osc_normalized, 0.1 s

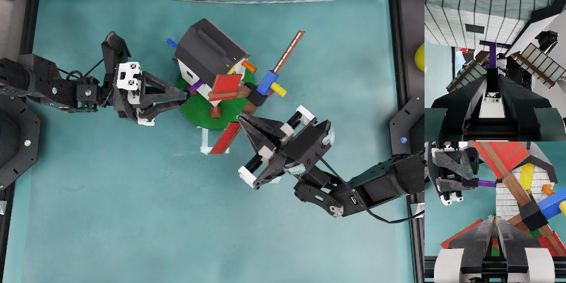R 12 -52 163, 68 72 -17, 73 -69 -1, 0. L 52 58 159, -2 -100 4, 16 3 99, 12. Camera -165 -11 786, 22 2 -98, 1 -100 -2

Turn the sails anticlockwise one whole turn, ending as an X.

[0.000, 0.000, 0.000, 0.000, 0.000, 0.000, 1.00, 0.000, 0.000, 0.000, 0.000, 0.000, 0.000, 1.00]
